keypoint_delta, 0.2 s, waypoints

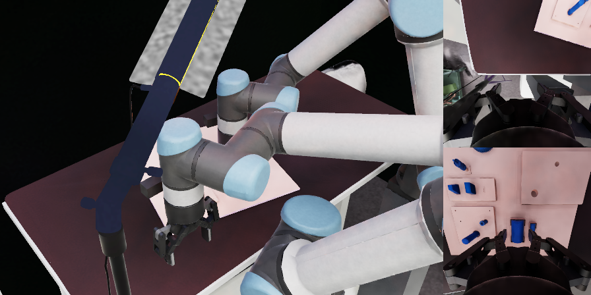R 23 875 1019, 0 100 0, 90 0 44, 53. L -71 775 667, 1 100 0, 75 -1 66, 85. Camera 925, 0 61 79, 100 1 0

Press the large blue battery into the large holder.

R499434501470500485527501514 L500500500500500500499499502
